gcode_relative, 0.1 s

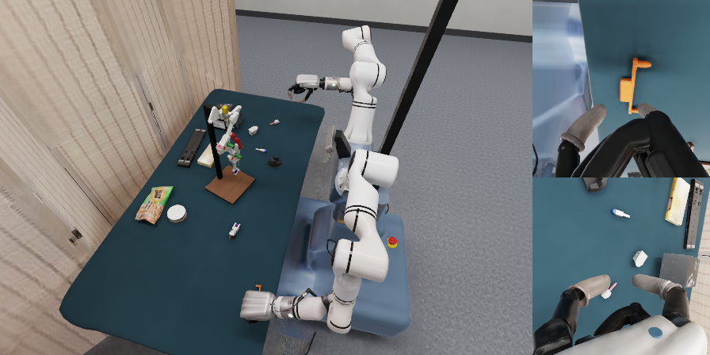R 283 -376 237, 48 31 -82, 85 9 52, 25, tips 14 95 118, 4 120 150, -8 77 94, -25 82 78, -43 76 77. L 229 500 53, 3 -49 -87, 100 5 0, 32, tips 20 94 119, 44 121 142, 34 76 79, 51 74 70, 61 81 51. Camera 133 785 1053, 15 -63 -76, -97 -24 0

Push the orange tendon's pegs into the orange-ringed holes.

T1 G91 G1 X0.0 Y0.0 Z0.0 A0.0 B0.0 C0.0 S32.5
T2 G91 G1 X-0.1 Y0.2 Z-1.2 A0.0 B0.0 C0.0 S31.8
